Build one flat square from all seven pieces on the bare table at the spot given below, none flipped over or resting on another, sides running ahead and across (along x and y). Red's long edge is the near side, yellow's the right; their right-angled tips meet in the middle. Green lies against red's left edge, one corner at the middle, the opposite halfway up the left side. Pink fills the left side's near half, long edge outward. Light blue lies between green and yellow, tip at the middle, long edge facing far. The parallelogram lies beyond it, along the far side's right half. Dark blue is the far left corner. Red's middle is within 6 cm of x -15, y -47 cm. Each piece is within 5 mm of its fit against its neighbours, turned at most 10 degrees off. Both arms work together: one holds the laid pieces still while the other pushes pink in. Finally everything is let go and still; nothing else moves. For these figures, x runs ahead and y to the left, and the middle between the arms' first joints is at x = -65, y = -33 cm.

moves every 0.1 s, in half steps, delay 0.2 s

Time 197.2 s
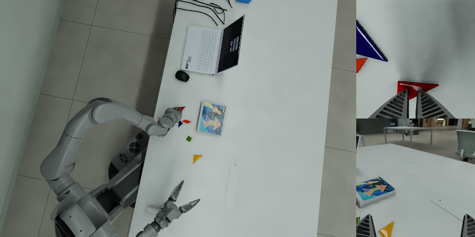C582 R517823196569535563567502426119e380784104 L497868313525586545413499549011e421728287

L449504481
L451504481
L459504483
L465504488
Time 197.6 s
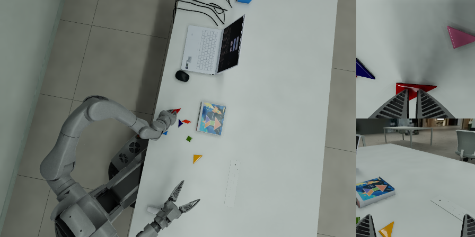C582 R517823196569535563567502426119e380784104 L489868310525586545413499549011e418726288

L476504494
L484502497
L488490499
L490478499
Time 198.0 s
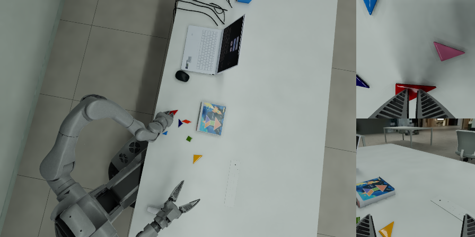C582 R517823196569535563567502426119e380784104 L485868308525586545413499549011e417725289

L494482502
L496492502
L496498500
L496500500
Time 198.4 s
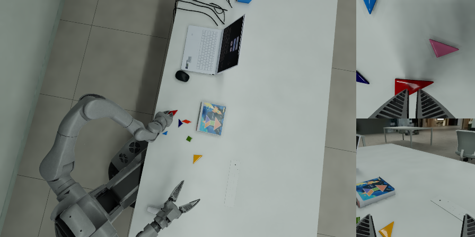C582 R517823196569535563567502426119e380784104 L485865308524586545413498549011e416723289

L498500500
hold
hold
hold
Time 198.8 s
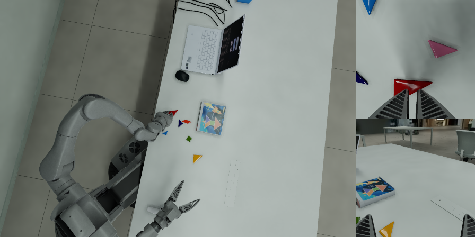C582 R517823196569535563567502426119e380784104 L484865308523586545413498549011e416723290

L500494498502508498538
L502490498506518498538
L508488497508534501522
L512490495508542505505
L512490495503546514500
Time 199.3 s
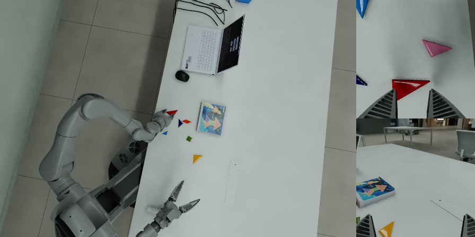C582 R517823196569535563567502426119e380784104 L484864308528585545419496559047e415720289

L514492495501550520500
L516488501492552530500
L514488501483552537500
L516488505479546537500
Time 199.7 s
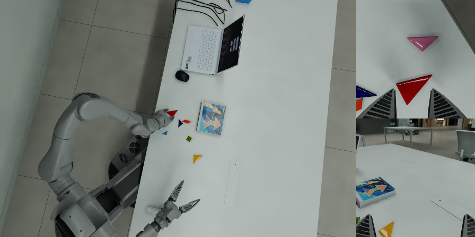C582 R517823196569535563567502426119e380784104 L485864306530589535441489580047e415715287

L506490506484532529500
L502496504482530531500
L500502498484524523500
L498526498484520525500
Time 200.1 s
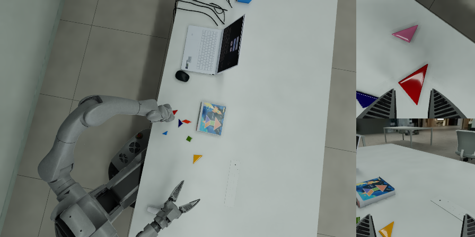C582 R517823196569535563567502426119e380784104 L487861307515598514471491595047e424717279

L498552496478522527500
L496544494485514519500
L491528489493506510500e528556472
L495514492
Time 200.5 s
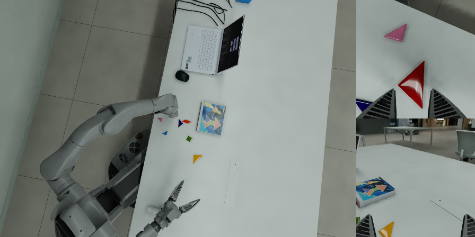C582 R517823196569535563567502426119e380784104 L488864308504600503483498598047e434729272

L500506496
hold
hold
hold
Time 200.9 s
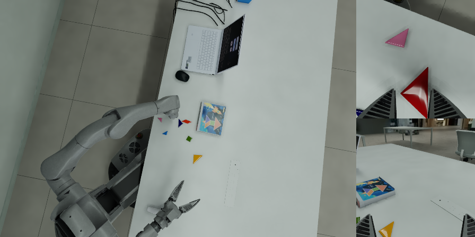C582 R517823196569535563567502426119e380784104 L487866307501600501484499599047e437735269

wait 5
L498504502
L498508502
L498508502
L498506502
L500504502
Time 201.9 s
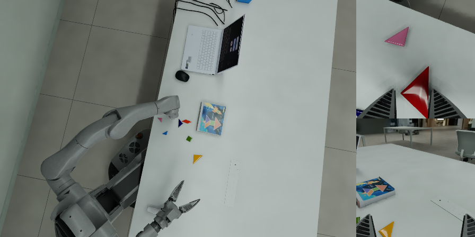C582 R517823196569535563567502426119e380784104 L487867307501600501485499599047e437735269

L500504502
L498504502
L498502502
hold
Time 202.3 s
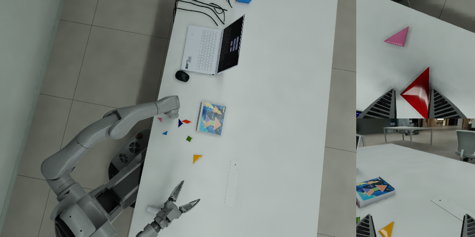C582 R517823196569535563567502426119e380784104 L487868307501600501484499599047e437736269

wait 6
L500500502502500500495
L500500502500500500495
L502500498500500500495
L500500500500500500495
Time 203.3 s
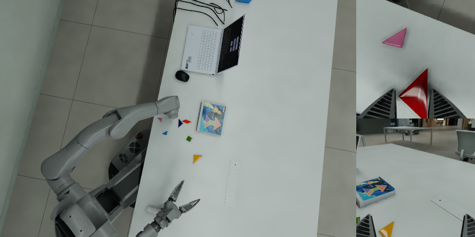C582 R517823196569535563567502426119e380784104 L487869307501600501485499599043e437736269

L500502498500500502495
L500500496500500500495
L498502498500500500495
L498500498498500500495
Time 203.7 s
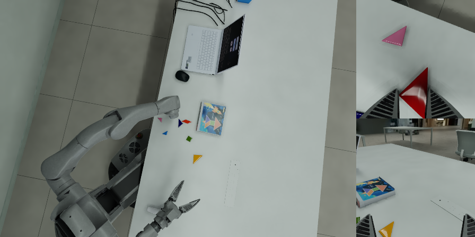C582 R517823196569535563567502426119e380784104 L487869307501600502485498599038e437737268

L500500498498500500495
L498482500500500502507
L500464502
L511464485502484500500
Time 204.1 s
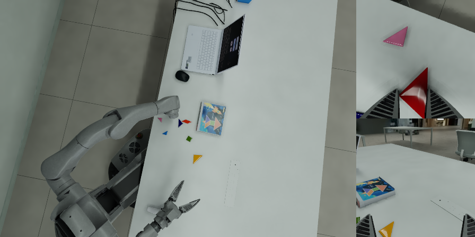C582 R517823196569535563567502426119e380784104 L487868307501600501485499599038e437736268

L518474465502468498500
L524482437500446498500
L527484426500432500500
L539484404500414500500e499462486
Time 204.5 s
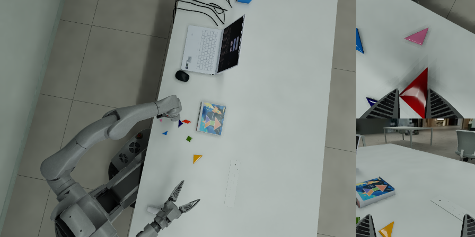C582 R517823196569535563567502426119e380784104 L490863299500600501465499594038e437732268

L541484391502400502500e502448474
L542484377502386504500e504440464
L533488372501376508500e507444454
L523492369501376510500e514456445
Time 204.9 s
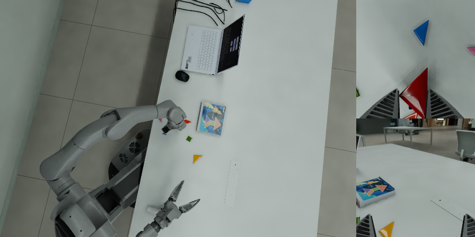C582 R517823196569535563567502426119e380784104 L498862284503600500433502574038e437728266

L519496373501380510500e518474437
L520502375501384508500e525494434
L524506379502388506500e527516430
L522514385502398506500e531536428
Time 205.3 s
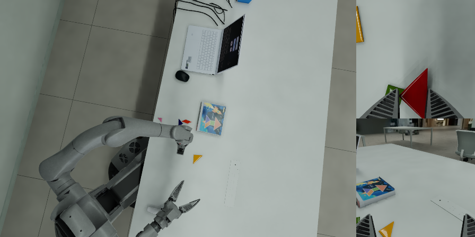C582 R517823196569535563567502426119e380784104 L507860262501600500401501514038e439722258

L525516395502406504500e531554426
L519518421502430504500
L512518447502452504500
L510524467502472500500
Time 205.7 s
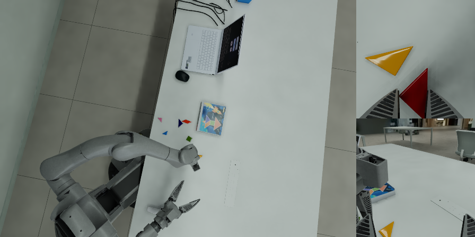C582 R517823196569535563567502426119e380784104 L514862239498600499416498446038e444728244

L505532480502486500500e507542492
L501522492500494500500e504528506
L490514499
L498502504
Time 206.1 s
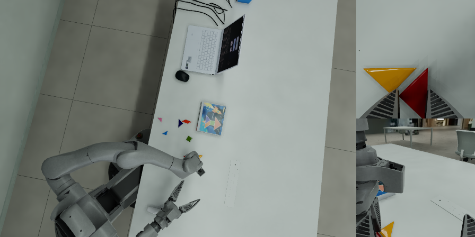C582 R517823196569535563567502426119e380784104 L516866234499600499423499436038e446735239

hold
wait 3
L500504504
L500508504
L498508502
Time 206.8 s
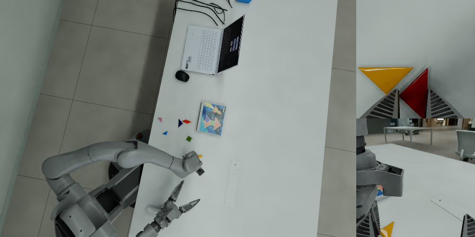C582 R517823196569535563567502426119e380784104 L516867234498600500424499436038e446736240

L498508500
L500506498
L498506498e501516512
L500504498500500502514e499514512
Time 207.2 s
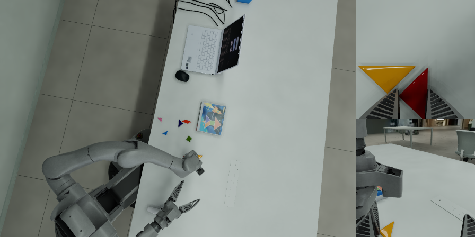C582 R517823196569535563567502426119e380784104 L516868235499600500424499435038e446737240

L492508501500498504506
L494506498
L496502496
L496502496
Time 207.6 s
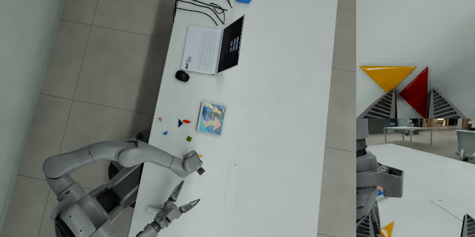C582 R517823196569535563567502426119e380784104 L516868235498600500424499435045e446739241

L496502496
L496496496
L496488496
L479488483
L462488467
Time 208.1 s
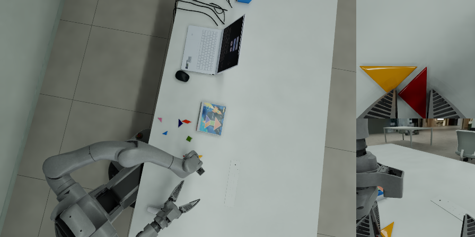C582 R517823196569535563567502426119e380784104 L515867234498600500424498435044e446738242

L448496462
L444502462
L465508478
L486510495
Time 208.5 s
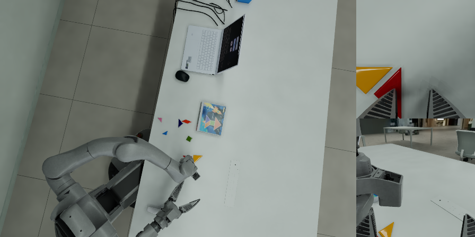C582 R517823196569535563567502426119e380784104 L508866227498600500424498435044e445735247

L502508502
L504508502
L508506503
L512502503
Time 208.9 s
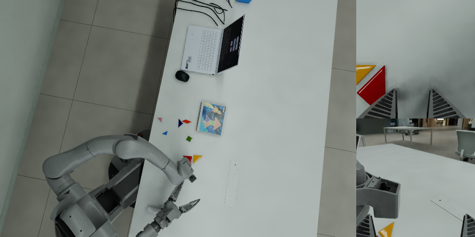C582 R517823196569535563567502426119e380784104 L504868225497600500424498435044e444735250

L517500509e503492486
L523500516e503494484
L500500500500500500500
L500500500
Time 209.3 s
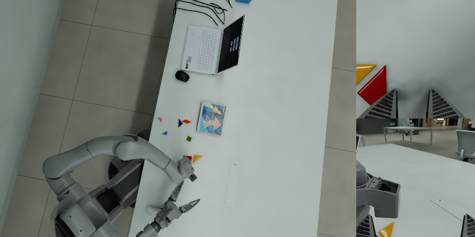C582 R517823196569535563567502426119e380784104 L504868226496600499424497435043e445735249

L498500498
hold
L498500496
hold
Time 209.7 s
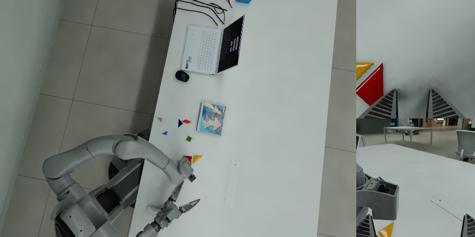C582 R517823196569535563567502426119e380784104 L503868225496600499424497435043e445735249

hold
L504500502
L504500502
hold
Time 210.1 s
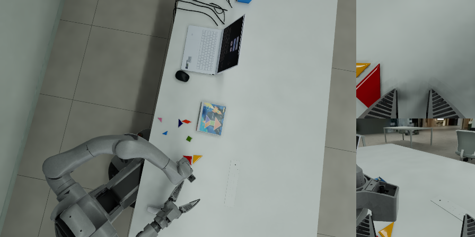C582 R517823196569535563567502426119e380784104 L503868225496600499424496435043e444735250

L504498502
L504496502
L504496502
hold
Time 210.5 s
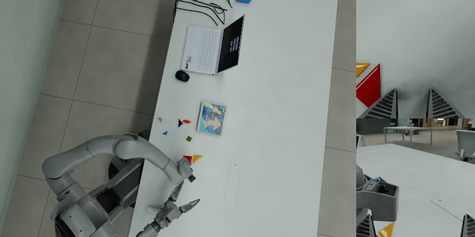C582 R517823196569535563567502426119e380784104 L503868225496600499424497435043e444735250

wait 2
L502486500
L500476500
L498470500
L496468498e497466488
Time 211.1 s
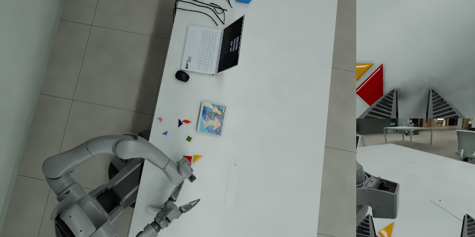C582 R517823196569535563567502426119e380784104 L503867225497600499424497435043e444734250

L496478498e499474486
L506488498
L498498496
L496502494
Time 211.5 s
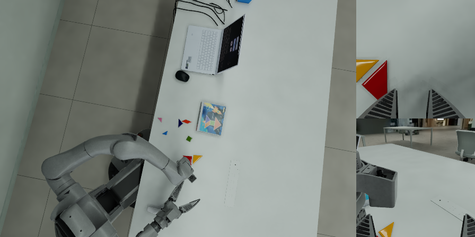C582 R517823196569535563567502426119e380784104 L503862226497600500425497434043e444729249

L498502494
L498502496
hold
hold
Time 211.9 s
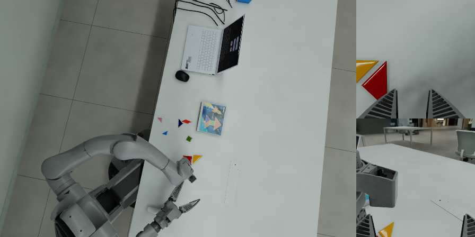C582 R517823196569535563567502426119e380784104 L503862225496600499424497435043e444729249

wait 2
L510504501494500496488
L520506503489502489488
L526518506485502485494
L526530506485500485500
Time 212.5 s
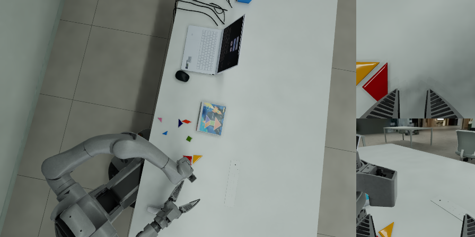C582 R517823196569535563567502426119e380784104 L504862225499600497424497435034e443729252

L514522505491500491500
L504510504
L502502502
hold
